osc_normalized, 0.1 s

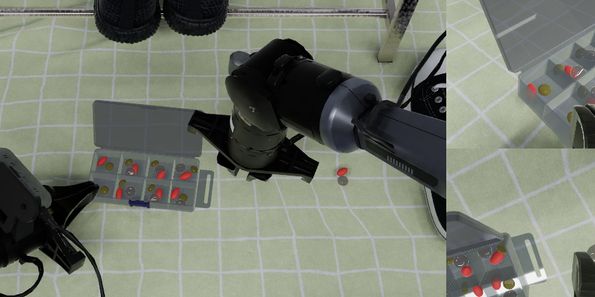R 294 -47 54, 5 6 -100, -40 -91 -7, 12. L 270 144 31, 61 -65 -45, -72 -69 1, 0. Camera 12 -1 714, 42 -3 -91, -1 -100 2

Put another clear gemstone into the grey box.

[0.009, 0.085, 0.004, 0.012, -0.013, 0.033, 1.00, 0.000, 0.000, 0.002, 0.000, 0.000, 0.000, 1.00]
